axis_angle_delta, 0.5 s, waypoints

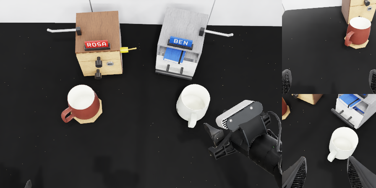R 230 -191 249, 64 38 -67, 52 -85 2, 50. L 106 287 201, 87 -5 -49, -8 -100 -4, 100. Camera 22 -14 884, 40 -1 -92, -2 -100 0

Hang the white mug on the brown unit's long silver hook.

right position: 4.9 1.6 -6.4; rotation: -0.36 0.93 -0.03 10.2; gripper: 4.1
